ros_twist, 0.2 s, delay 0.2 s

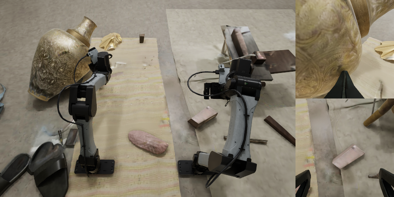R 271 -312 309, 47 -1 -88, -2 -100 0, 98. L 594 339 169, 72 64 -27, 67 -75 0, 0. Camera -139 -10 950, 51 1 -86, 1 -100 0

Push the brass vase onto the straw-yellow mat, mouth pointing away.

right_twist: {linear: {x: 0.000, y: 0.000, z: 0.000}, angular: {x: 0.00, y: 0.00, z: 0.00}}
right_gripper: {position: 0.098}
left_twist: {linear: {x: 0.038, y: 0.027, z: -0.008}, angular: {x: 0.09, y: -0.06, z: 0.08}}
left_gripper: {position: 0.000}
